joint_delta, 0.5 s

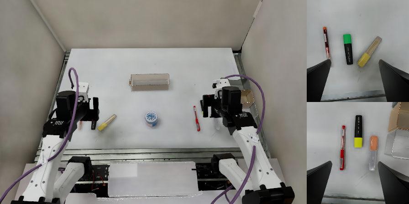R joints 5 49 44 -38 2 -1, 251 -289 164, 73 3 -68, 8 -100 4, 81. L joints -5 46 45 -39 2 1, 245 283 176, 76 -8 -64, -11 -99 0, 81. Camera -158 -5 929, 50 -1 -86, -2 -100 0

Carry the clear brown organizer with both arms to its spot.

R501500506491481511501 L504491486500495495501
